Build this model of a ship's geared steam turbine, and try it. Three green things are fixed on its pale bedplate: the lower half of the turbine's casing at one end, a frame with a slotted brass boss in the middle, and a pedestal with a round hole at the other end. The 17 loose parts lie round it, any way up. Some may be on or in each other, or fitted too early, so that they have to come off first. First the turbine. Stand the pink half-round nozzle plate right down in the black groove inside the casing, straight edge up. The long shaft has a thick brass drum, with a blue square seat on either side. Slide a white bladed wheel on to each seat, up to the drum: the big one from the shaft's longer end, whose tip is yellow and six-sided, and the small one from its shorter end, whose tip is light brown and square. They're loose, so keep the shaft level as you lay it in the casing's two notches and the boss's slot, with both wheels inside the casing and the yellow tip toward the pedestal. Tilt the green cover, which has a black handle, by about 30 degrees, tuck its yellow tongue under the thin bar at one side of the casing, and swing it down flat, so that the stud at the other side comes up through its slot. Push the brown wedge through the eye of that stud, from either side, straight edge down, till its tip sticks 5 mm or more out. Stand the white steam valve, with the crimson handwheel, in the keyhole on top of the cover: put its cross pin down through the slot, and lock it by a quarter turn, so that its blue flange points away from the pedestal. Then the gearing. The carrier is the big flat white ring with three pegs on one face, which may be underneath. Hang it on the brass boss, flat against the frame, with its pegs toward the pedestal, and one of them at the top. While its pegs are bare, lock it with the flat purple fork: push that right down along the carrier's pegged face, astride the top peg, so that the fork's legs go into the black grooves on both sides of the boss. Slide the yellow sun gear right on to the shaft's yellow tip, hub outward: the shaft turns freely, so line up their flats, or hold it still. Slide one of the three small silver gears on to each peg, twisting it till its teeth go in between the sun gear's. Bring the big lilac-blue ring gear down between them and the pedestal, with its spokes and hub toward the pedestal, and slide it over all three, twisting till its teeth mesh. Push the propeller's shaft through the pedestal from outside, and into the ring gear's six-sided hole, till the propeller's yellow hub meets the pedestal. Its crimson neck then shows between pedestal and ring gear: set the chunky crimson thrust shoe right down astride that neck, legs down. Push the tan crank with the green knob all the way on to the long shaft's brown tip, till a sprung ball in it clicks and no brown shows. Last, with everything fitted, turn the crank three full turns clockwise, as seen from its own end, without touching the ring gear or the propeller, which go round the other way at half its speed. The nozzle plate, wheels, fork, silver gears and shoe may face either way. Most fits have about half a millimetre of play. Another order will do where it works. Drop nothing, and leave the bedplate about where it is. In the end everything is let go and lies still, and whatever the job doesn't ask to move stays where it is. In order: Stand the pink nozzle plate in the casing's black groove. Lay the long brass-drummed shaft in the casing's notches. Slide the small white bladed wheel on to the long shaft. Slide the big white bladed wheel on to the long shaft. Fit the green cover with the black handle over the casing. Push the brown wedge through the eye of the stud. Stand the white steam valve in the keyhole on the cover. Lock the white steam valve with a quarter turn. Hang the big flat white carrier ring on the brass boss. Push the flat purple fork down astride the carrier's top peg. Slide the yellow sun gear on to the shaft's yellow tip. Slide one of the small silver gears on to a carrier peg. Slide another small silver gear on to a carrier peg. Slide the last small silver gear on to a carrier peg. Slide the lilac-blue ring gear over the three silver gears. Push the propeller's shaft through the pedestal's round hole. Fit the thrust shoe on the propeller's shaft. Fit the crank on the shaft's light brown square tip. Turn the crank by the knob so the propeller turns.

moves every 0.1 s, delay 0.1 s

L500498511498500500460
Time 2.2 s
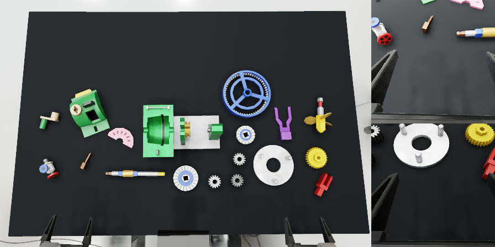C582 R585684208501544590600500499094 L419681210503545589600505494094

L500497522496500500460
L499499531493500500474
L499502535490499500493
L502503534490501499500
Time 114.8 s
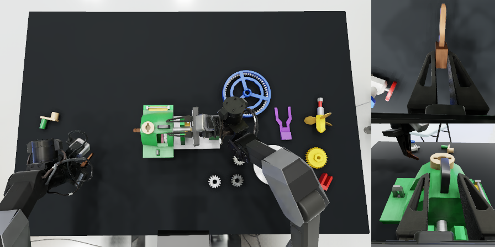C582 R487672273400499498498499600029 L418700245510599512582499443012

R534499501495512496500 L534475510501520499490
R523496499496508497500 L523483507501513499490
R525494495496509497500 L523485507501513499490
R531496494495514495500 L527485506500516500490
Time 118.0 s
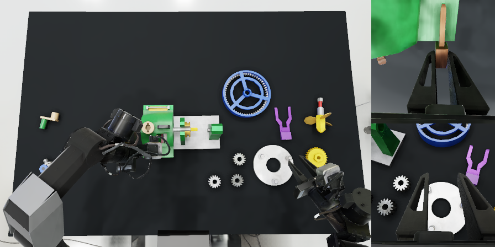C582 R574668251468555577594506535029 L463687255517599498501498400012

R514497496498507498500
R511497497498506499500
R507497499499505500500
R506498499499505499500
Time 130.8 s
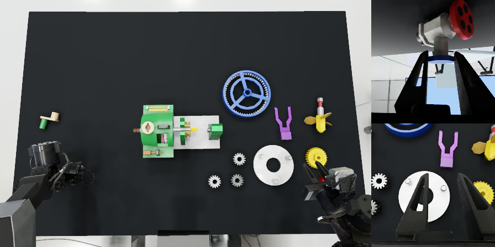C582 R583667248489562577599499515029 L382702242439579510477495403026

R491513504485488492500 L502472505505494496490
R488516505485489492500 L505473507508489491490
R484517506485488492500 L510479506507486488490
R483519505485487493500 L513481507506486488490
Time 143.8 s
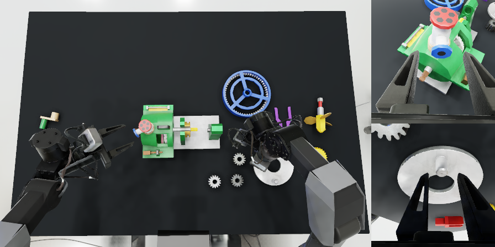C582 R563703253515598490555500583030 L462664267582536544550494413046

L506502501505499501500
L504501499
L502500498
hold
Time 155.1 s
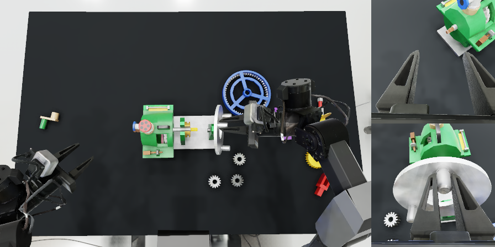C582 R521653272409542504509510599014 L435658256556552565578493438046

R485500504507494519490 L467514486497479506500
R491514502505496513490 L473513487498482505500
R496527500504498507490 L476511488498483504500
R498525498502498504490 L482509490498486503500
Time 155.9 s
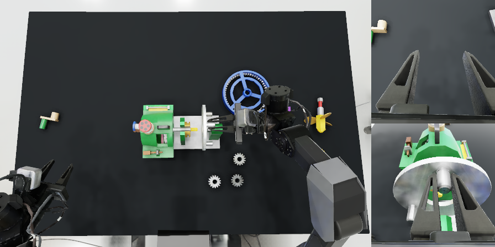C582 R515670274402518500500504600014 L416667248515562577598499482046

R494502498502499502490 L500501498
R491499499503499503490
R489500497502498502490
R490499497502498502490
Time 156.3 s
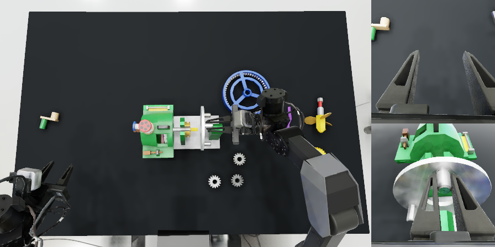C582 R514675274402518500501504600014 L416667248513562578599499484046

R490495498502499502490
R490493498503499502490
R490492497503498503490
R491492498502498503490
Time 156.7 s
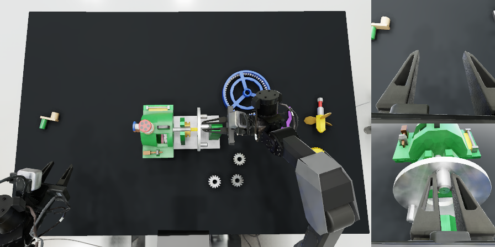C582 R511677274402518500500505600014 L416667247512562578599499485046

R491491499502499502490
R490490499503499502490
R491488499504499503490
R494488499503498503490
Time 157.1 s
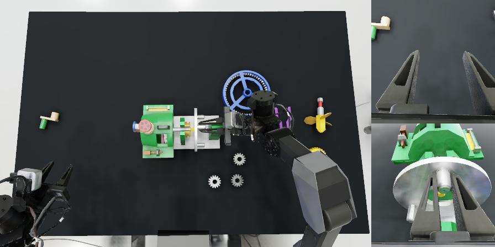C582 R509678274402518500500505600014 L416667247512562578599500485046

R496489498503499502490
R497489498502499502490
R497488499503499502490
R497487499503498503490
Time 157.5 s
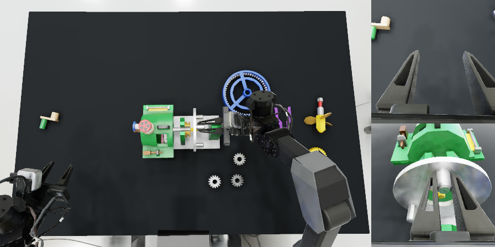C582 R509679274402518500501505600014 L416667247512562578599500485046

R498488499502499502490
R499493499
R500497500
hold
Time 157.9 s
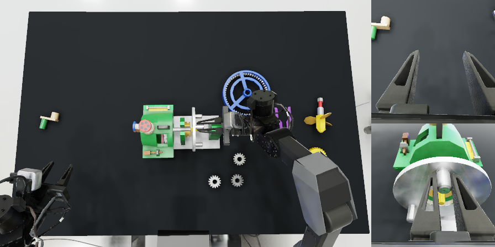C582 R508675274401516499499503600014 L416667247512562578599500485046

hold
hold
R499501500501500500490
R498500499
R497500499
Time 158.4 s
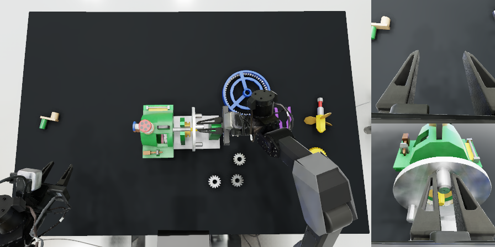C582 R508675274401516499499503600014 L416667247512562578599500485046

R496500499
R496500500
R497500501
R497501501
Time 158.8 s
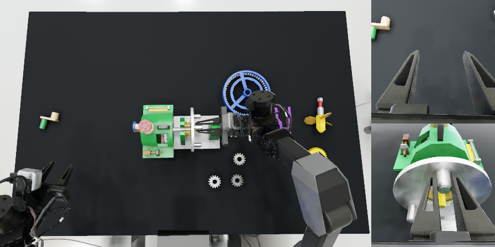C582 R507675273401516499499502600014 L416667247512562578599500485046

R497502500
R498501499
R499500499
R499499500
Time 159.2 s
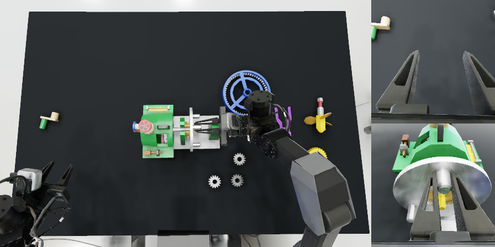C582 R506675273401516499499502600014 L416667247512562578599500485046

R499499501
R498499501
R498500502
R497500500
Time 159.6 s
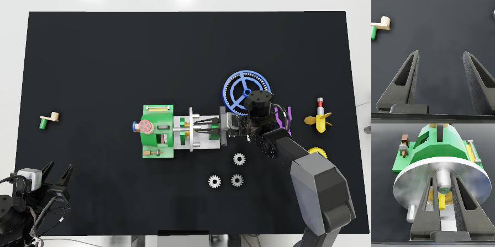C582 R506675273401516499499502600014 L416667247512562578599500485046

R497500499
R495500500
R494499500
R493499500
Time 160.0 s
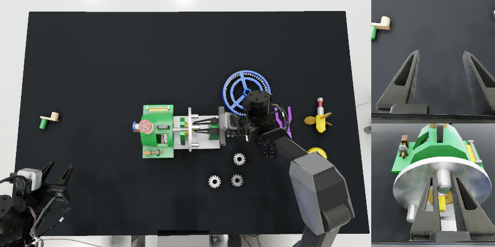C582 R505676273401516499499502600014 L416667247512562578599500485046

R493499500
R493499500
R494499500
R495499500
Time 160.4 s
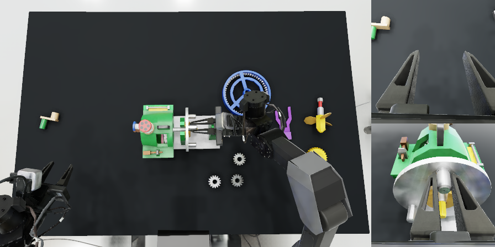C582 R503676273401516499500502600014 L416667247512562578599500485046

R495499500
R496499500
R497499500
R497499500
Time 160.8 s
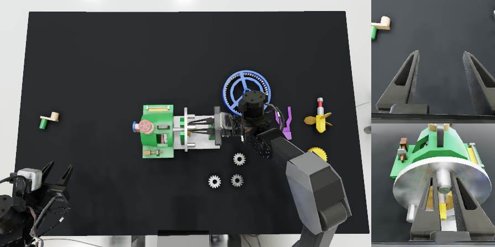C582 R502676273401517499500503600014 L416667247512562578599500485046

R497499500
R497499500
R497499500
R497499500
R497499500
R500501500499500499539
R503503501498501498539
R504506501498501498531
R504511501497501497511
R514509500497501498500
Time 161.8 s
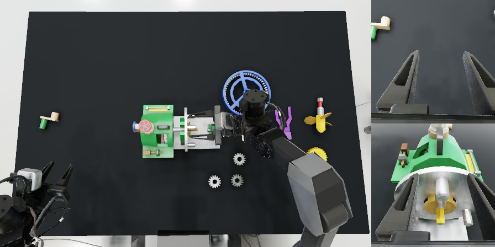C582 R502673273401515499499501600051 L416667247512562578599500485046

R525506500497501498500
R535507502495505495500
R538508503492510491500
R536511501489513489500
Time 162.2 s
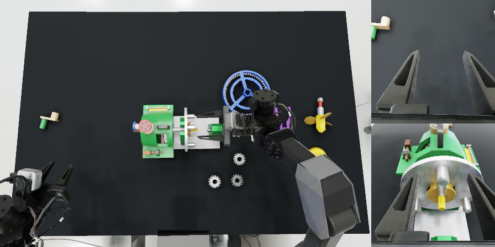C582 R508672273401516499499502600052 L416667247512562578599500485046

R534513500488515488500
R535516499488515487500
R536518498488515487500
R537518498487516488500
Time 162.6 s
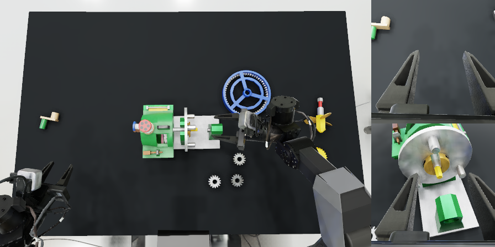C582 R521674273406531515520514597052 L416667247512562578599500485046

R538519497487516488500
R538520497488516487500
R539520497488516487500
R539520496487515488500
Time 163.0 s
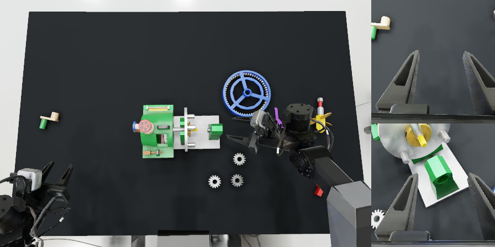C582 R534678273416547528542522588052 L416667247512562578599500485046

R539521496487515488500
R539522496487516487500
R539521495487516487500
R539520495487516488500
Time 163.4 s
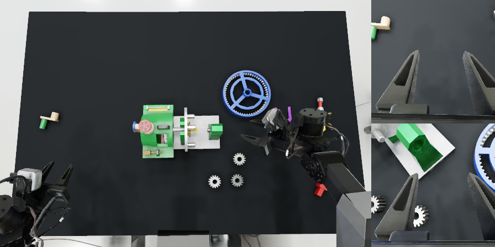C582 R547683273431563535561525575052 L416667247512562578599500485046

R539520496488516488500
R538522496487516488500
R538523495487515488500
R537524495487515488500
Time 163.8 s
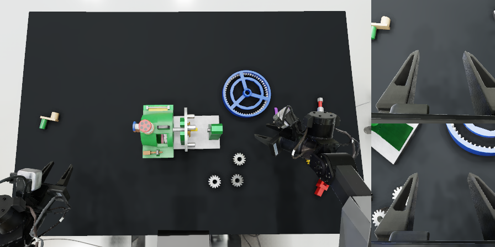C582 R559689273448577538578524557052 L416667247512562578599500485046

R537524494487516488500
R536524494486516489500
R536524493486516489500
R534524494487515488500
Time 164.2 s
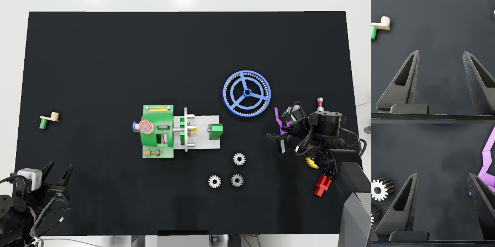C582 R572694272468588536591518537052 L416667247512562578599500485046

R530523493487513489500
R521518493490509493500
R518518494491509493500
R517518493490510493500
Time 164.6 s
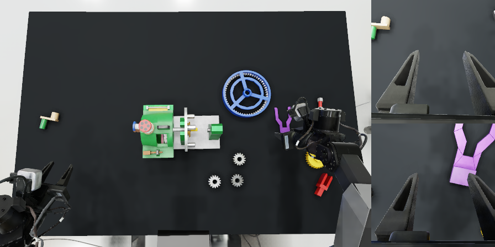C582 R580699272483594530597511522052 L416667247512562578599500485046

R515518493490509493500
R512515493492506495500
R509514494493504496500
R508515494494504496500
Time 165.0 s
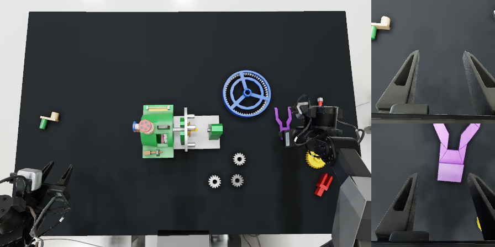C582 R584702272492596525599505511052 L416667247512562578599500485046

R507516494494505496500
R506516494493504496500
R506516494493504496500
R505513494494503497500
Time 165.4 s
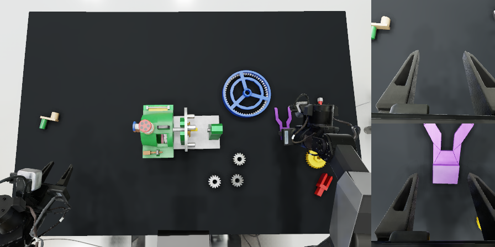C582 R586705272497597522600502506052 L416667247512562578599500485046

R504510493495501498500
R504508493496501499500
R504507493496501499500
R505507493496501499500
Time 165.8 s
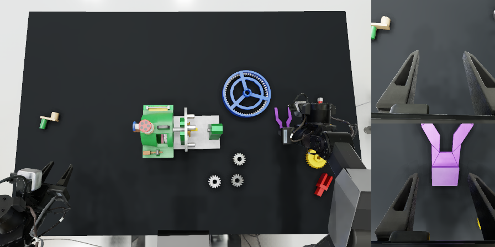C582 R586706273498598521600501505052 L416667247512562578599500485046

R505507493496501498500
R504506495497501499500
R502504497
R501502498
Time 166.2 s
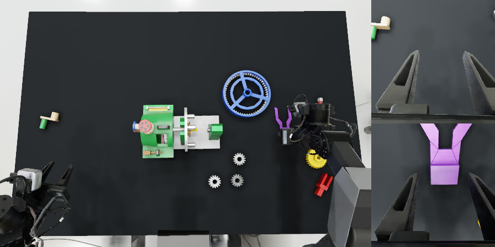C582 R586707271499598519600500504052 L416667247512562578599500485046

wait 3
R502502499
R504505498
R505505498
R503506500
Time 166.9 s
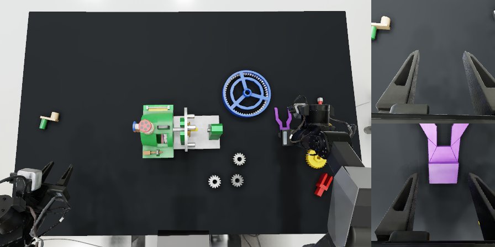C582 R587708270499598517600500504052 L416667247512562578599500485046

R501507501
R501508501
R500508501
R499508502
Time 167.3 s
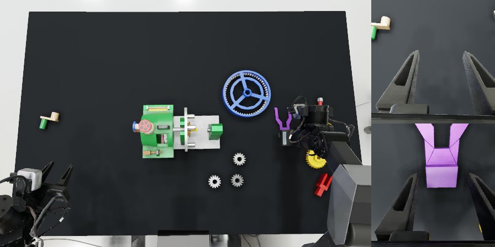C582 R587711271499598517600500503052 L416667247512562578599500485046

R499508502
R499505501
R500502500
hold
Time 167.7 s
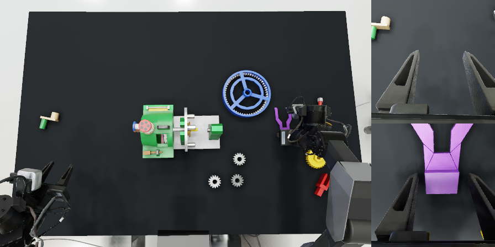C582 R587713271499599517600500503052 L416667247512562578599500485046

hold
R500500501501499499460
R500501501501499499460
R500500500500500500462
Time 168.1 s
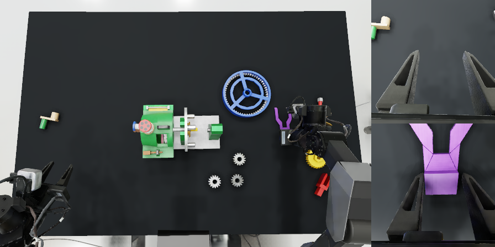C582 R587713271500598518600500503037 L416667247512562578599500485046

R500500499500500500468
R500500500500500500468
R500500500500500500468
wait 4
R500487501 L511500502498502496479
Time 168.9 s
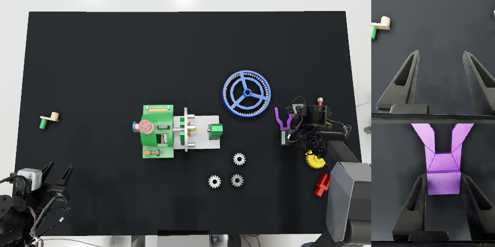C582 R587713271499598518600500503034 L416667247512562578599500485046

R501473503501501501490 L522499505496504491479
R497470504502505504490 L533499507495505490488
R493472506503509506490 L537498509496505491500
R494479503501509506490 L539499507496507491500
